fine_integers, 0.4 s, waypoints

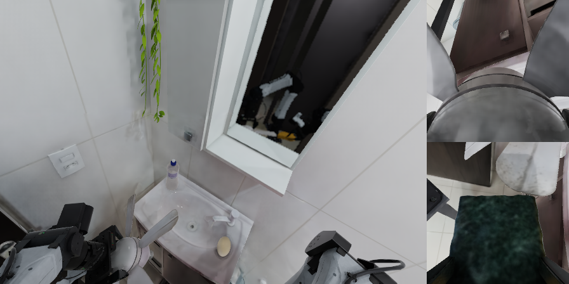R 25 -2 223, 46 34 -82, 68 -73 8, 58. L 265 100 150, 3 -52 -85, 100 8 -2, 93. Camera 48 23 763, 67 -42 -61, -39 -90 19
2518,-231,22322,-26494,-10809,-8688,5756,26480,10022,15007,18261,19897,-5317,9335

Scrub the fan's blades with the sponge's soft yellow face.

2769,-281,23008,-26362,-10627,-9026,4232,26414,10033,14999,18259,19928,-5346,7440
